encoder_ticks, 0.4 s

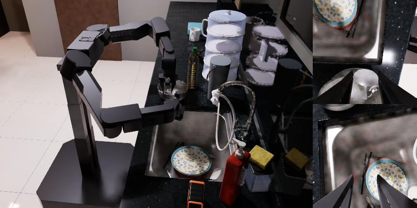R joints -61 46 62 -73 -71 57 53, 492 -197 62, 10 62 -78, 98 -19 -3, 39. L joints 95 -13 -105 84 94 -18 -69, 438 -38 111, -1 -14 -99, -100 -4 2, 41. Camera 520 -1363 932, -9 82 -56, 99 11 0
1353,2567,2758,1223,1235,2693,2648,39,3134,1905,855,3006,3114,1848,1268,41

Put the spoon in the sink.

1401,2613,2675,1180,1154,2786,2500,40,3158,1861,936,3032,3141,1822,1349,0
